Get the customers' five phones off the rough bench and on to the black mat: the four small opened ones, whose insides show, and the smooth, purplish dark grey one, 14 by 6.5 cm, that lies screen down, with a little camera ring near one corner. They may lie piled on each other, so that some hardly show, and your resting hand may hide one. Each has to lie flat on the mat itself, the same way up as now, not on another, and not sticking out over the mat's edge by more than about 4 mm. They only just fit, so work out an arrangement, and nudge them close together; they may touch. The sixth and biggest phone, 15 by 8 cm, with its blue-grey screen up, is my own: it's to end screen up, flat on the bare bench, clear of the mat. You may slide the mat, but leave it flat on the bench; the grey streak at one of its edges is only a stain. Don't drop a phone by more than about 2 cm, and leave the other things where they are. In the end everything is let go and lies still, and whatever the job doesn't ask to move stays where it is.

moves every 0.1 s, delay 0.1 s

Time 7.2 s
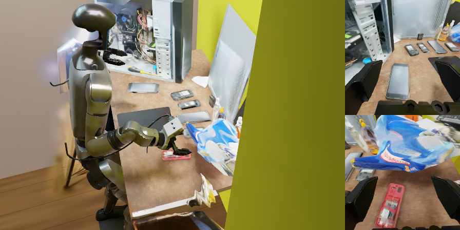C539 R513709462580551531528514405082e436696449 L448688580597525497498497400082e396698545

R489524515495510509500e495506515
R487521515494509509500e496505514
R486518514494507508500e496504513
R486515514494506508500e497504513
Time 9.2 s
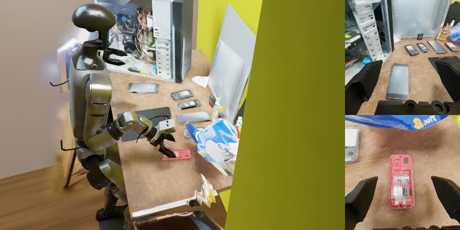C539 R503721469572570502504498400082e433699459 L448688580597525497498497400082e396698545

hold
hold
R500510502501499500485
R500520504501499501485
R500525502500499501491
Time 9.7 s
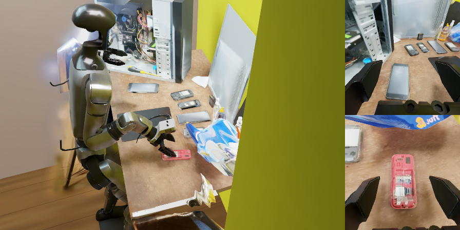C539 R502724470571570504505501400069e432699458 L448688580597525497498497400082e396698545

R501523498
R500517497
R501512497
R501506497
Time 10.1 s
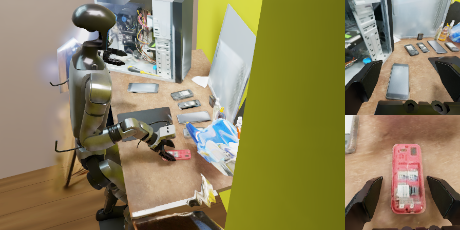C539 R502731471571570505506501400067e430698457 L448688580597525497498497400082e396698545

R500503496
R500501496
R499501495
R500501495498501500469
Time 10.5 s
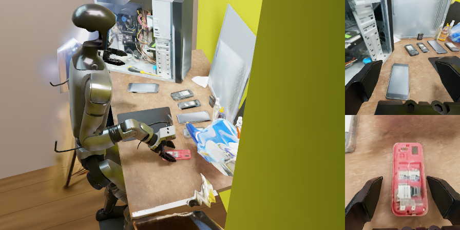C539 R503731471571570505506501400067e430698457 L448688580597525497498497400082e396698545

R500501496498501500469
R500501497499500500482
R499501498500500500489
R499501499500500500489
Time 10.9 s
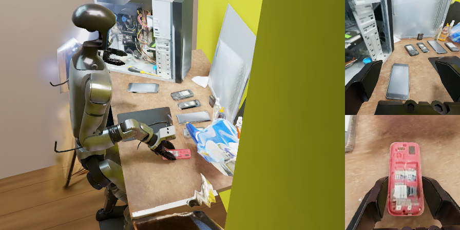C539 R503731471571570505506500400047e430698457 L448688580597525497498497400082e396698545

R499501499500500500489
R499496499
R499491500
R496485497
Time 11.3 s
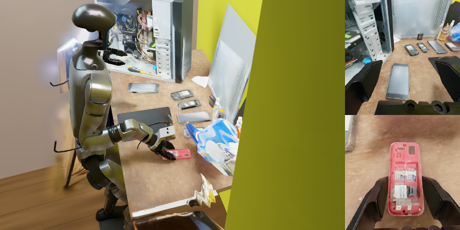C539 R502731470571571504506499400047e430698456 L448688580597525497498497400082e396698545

R495480494
R491477491
R489476488
R493482493
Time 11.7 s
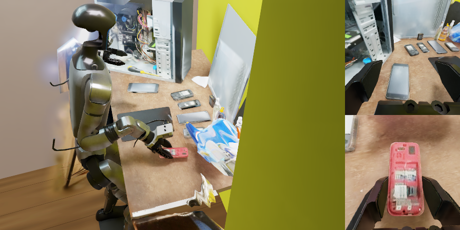C539 R499724467571571503506499400047e428697456 L448688580597525497498497400082e396698545

R498490498
R500496501
R501497501
R501497501
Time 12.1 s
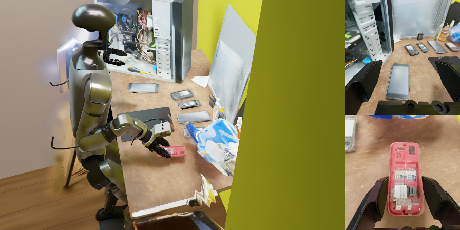C539 R498722466571571503506499400047e428697455 L448688580597525497498497400082e396698545

R501498501
R501498501
hold
hold
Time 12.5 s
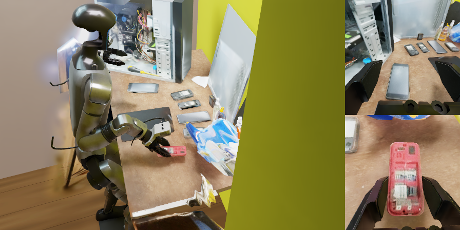C539 R498722466571570504506500400047e428697455 L448688580597525497498497400082e396698545

hold
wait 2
R502499505501498500490e503501501
R508497519503492498490e509502499
R516494539507483495490e517503496
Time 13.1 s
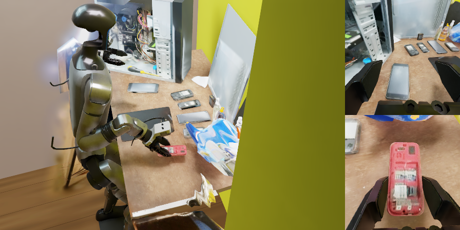C539 R499721468572569507509501400047e430697454 L448688580597525497498497400082e396698545

R519491560511474493490e524503494
R517488577513466491490e531502493
R509486586512460491490e537500492
R498486588510455491490e542496493
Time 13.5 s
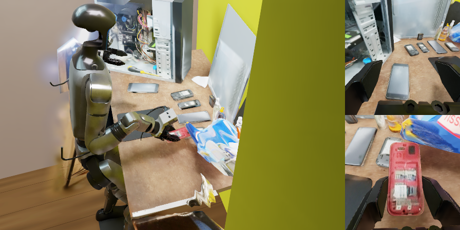C539 R506716492569557544547511412047e440697452 L448688580597525497498497400082e396698545

R486489584507452492490e545493494
R476496574503450493490e546488494
R470504557499451493490e546483495
R468512539494454494490e543479496
